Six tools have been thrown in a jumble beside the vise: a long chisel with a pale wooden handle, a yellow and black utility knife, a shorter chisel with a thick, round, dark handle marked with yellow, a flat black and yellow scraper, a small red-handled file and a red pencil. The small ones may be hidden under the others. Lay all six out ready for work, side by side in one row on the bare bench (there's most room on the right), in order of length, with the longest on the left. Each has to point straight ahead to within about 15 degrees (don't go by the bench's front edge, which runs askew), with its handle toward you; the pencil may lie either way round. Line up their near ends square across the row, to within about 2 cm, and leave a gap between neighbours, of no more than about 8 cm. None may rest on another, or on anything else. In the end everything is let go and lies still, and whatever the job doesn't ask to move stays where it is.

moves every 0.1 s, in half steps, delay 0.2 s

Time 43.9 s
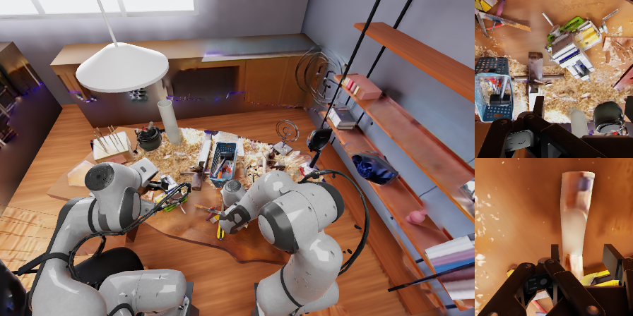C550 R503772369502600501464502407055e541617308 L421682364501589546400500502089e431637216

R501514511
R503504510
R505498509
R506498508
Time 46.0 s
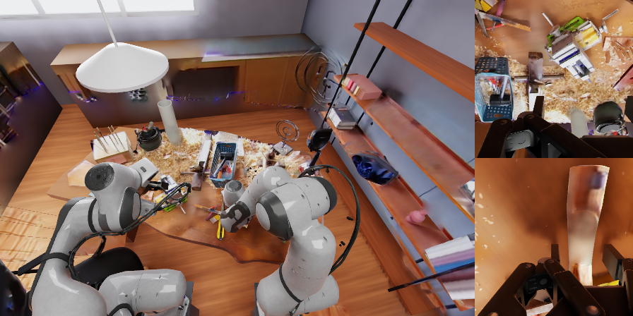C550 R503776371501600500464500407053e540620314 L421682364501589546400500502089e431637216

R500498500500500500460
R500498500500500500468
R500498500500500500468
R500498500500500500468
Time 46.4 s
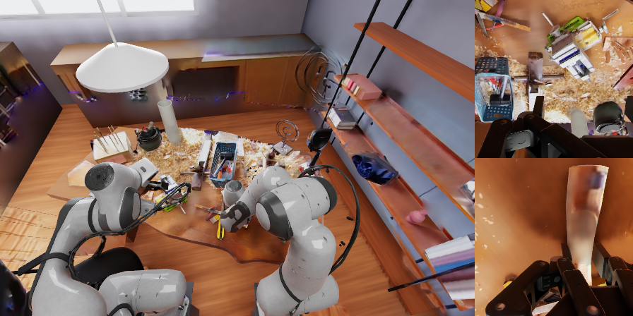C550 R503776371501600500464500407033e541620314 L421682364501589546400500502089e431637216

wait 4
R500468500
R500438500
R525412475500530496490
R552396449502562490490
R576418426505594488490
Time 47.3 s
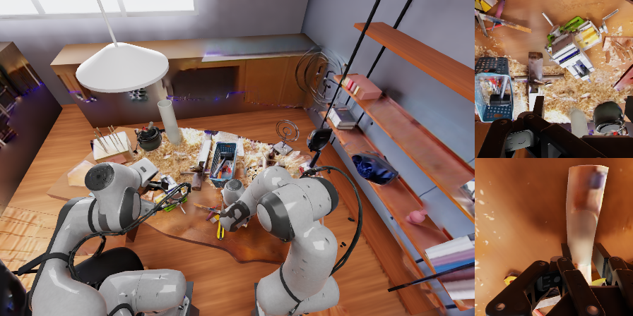C550 R502772371500600500461500408033e541617309 L421682364501589546400500502089e431637216

R588444410508614489490
R602470419511626494490
R610486435514632501490
R616492475516626509490
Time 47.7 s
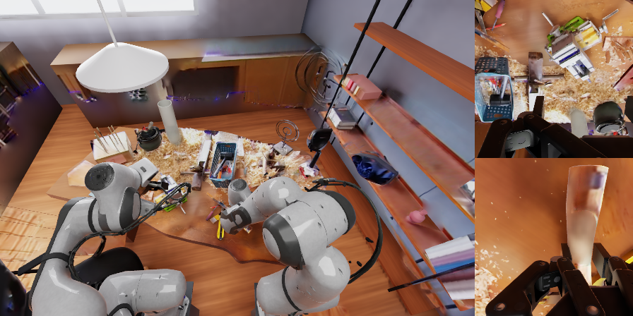C550 R511764363504600500427503432033e543612296 L421682364501589546400500502089e431637216

R618496505516618514490
R601494523511584512490
R579496530506552508490
R544494524505526504490
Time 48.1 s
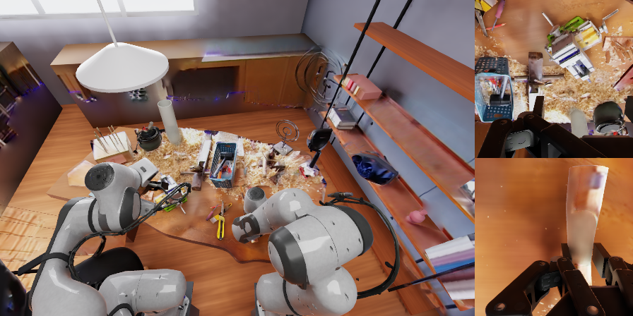C550 R528764358503600504401503486033e545610287 L421682364501589546400500502089e431637216

R516496517504514503490
R498496510502508504490
R493498508501506502490
R494498506501506502490
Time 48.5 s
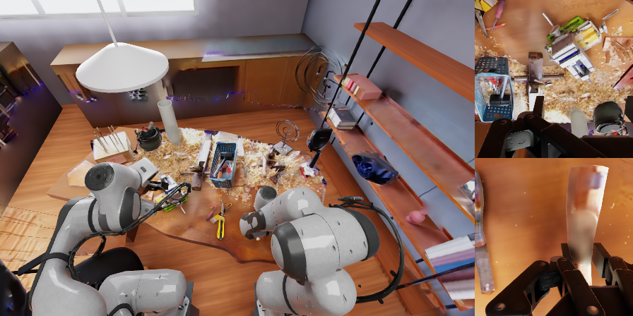C550 R537764360502600506400502501033e547610287 L421682364501589546400500502089e431637216

R494498506
R494498506
R494498506
R494498506
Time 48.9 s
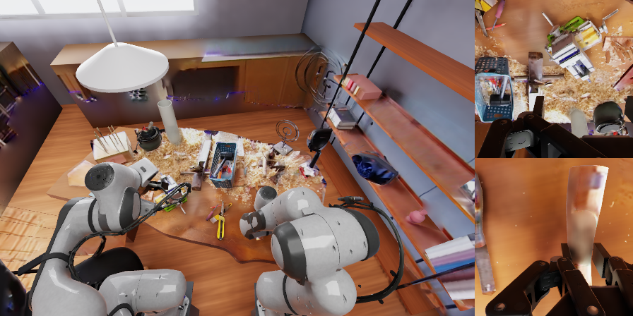C550 R536764360501600507400501502033e547610287 L421682364501589546400500502089e431637216

R496498505
R497500504
hold
hold
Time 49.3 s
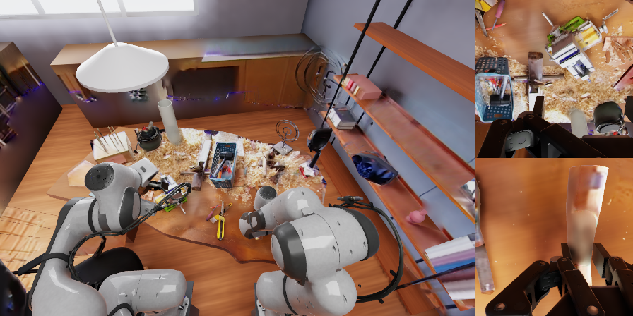C550 R536763361501600507400501503033e547610287 L421682364501589546400500502089e431637216

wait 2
R499526498491502500490
R499552498485504501490
R501566497482504500490
R503574501480502501490
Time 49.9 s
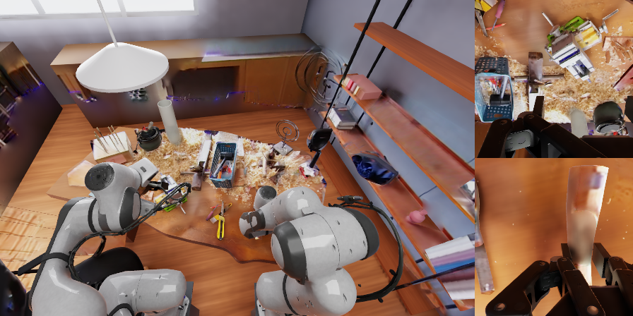C550 R535765361501600505400500504033e547611291 L421682364501589546400500502089e431637216

R505566502482500500490
R506554506487498500490
R507534505491498500490
R507518505
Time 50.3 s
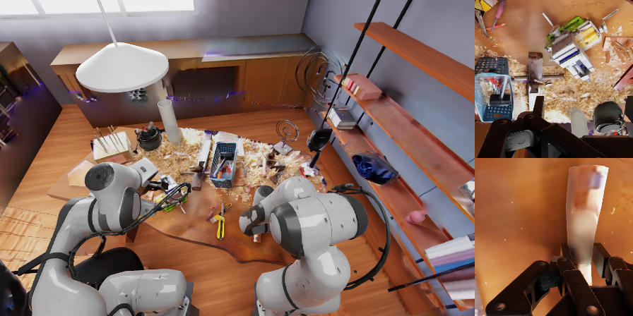C550 R535774360500600497400500506033e548613301 L421682364501589546400500502089e431637216

R509508504
R508502502
R509500500501496497514
R511500499501496497514
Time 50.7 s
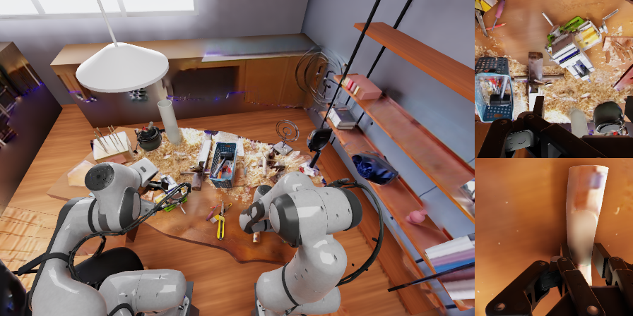C550 R534776361499600495400499507033e549615306 L421682364501589546400500502089e431637216

R508500498499498498514
R505500497499500498507
R503500496
R500500496
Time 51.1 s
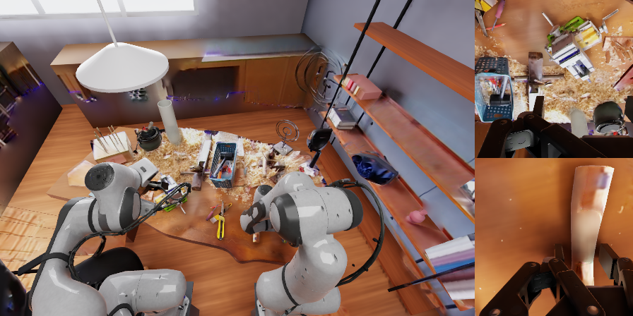C550 R536776361500600495400500505047e549615306 L421682364501589546400500502089e431637216

R498500496
R498500496
R498500496
hold
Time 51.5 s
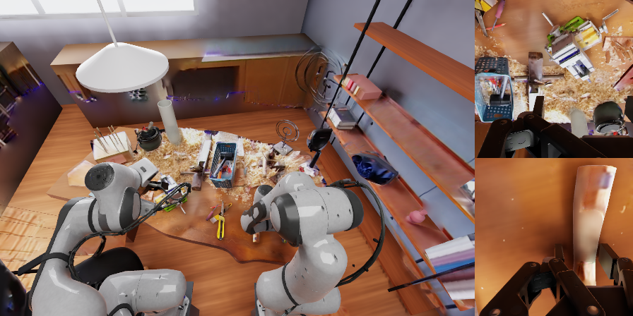C550 R536776361500600495400500505047e549615306 L421682364501589546400500502089e431637216

hold
R499470498
R500442500
R469406501
R438378499
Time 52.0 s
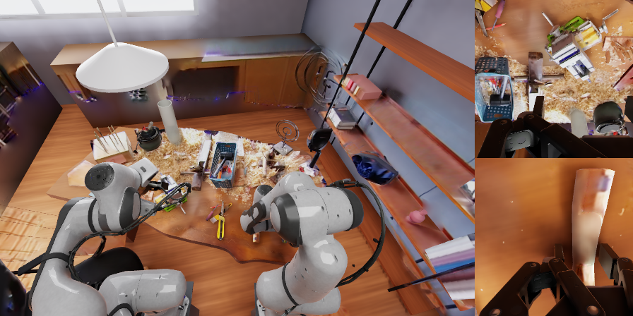C550 R536775360500600494400501505047e549614304 L421682364501589546400500502089e431637216

R391402495508496502508
R354434489516492505508
R330474484523492508508
R322500481528492510500
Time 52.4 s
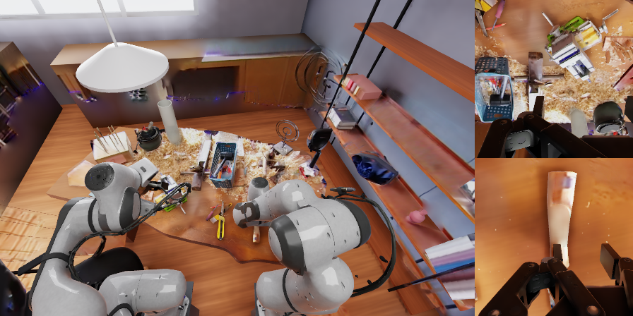C550 R526762362501600495400501505053e545611292 L421682364501589546400500502089e431637216

R331512485528492510500
R344516488525492509500
R376518493515496510500
R402516498506500511500
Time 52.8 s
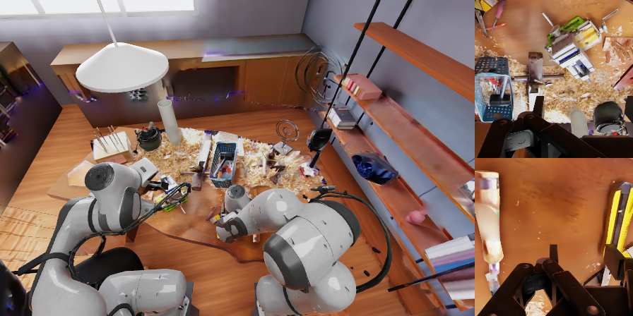C550 R501760360500600509400500499058e541611288 L421682364501589546400500502089e431637216

R435514505500500509500
R458510506499500507500
R473508505499500507500
R481508503
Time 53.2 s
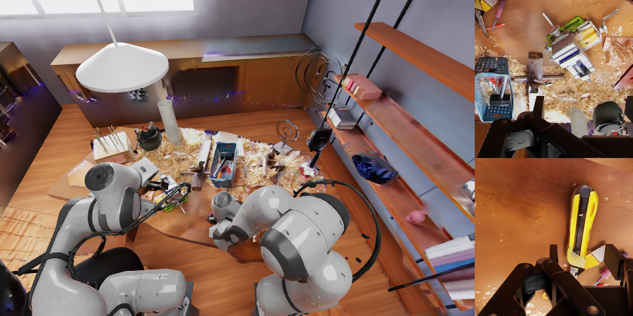C550 R488761359497599514400498498058e539612293 L421682364501589546400500502089e431637216

R485506501
R485506501
R488504502
R492504502
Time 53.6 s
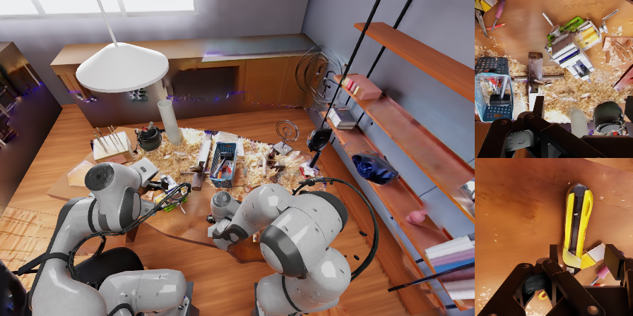C550 R487762359496599514400496498058e539612295 L421682364501589546400500502089e431637216

R496502502
hold
hold
hold
